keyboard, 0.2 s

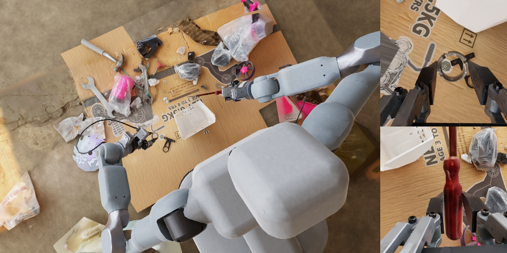R 172 1226 274, -37 91 18, -16 -25 96, 23. L -176 1323 66, 52 80 30, 71 -22 -67, 38. Camera 1444, 1 100 9, 100 -1 0

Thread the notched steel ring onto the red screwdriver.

R> x23 L> d12 r14 w15 i1 l5 x23
